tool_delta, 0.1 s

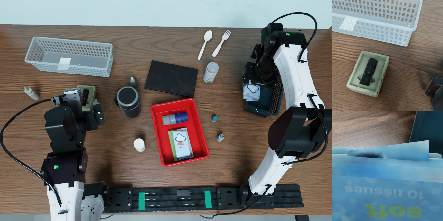R 321 735 381, -1 100 0, 98 1 -22, 52. L -248 651 264, -15 53 84, 99 2 17, 92. Camera 891, 2 93 36, 100 -2 0

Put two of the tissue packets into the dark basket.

R561557510499501509486 L500500500500500500501
